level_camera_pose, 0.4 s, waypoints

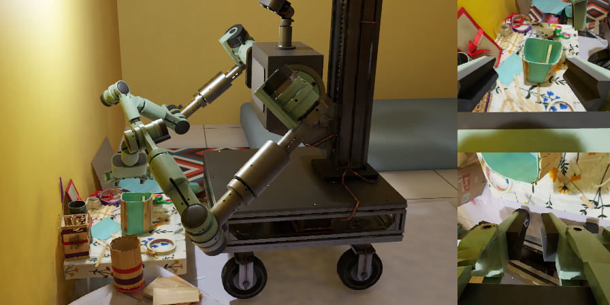R -244 706 1698, 39 84 -38, -2 42 91, 16. L -310 649 1517, -19 65 74, 97 1 24, 68. Base. Head 0 58. Camera 876, 0 34 94, 100 0 0
R439677675539584462498542591016 L422662629481565574597501524068 B500500500 E500500

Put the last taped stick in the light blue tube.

R446677682519595474452532582018 L422662629481565574597501524070
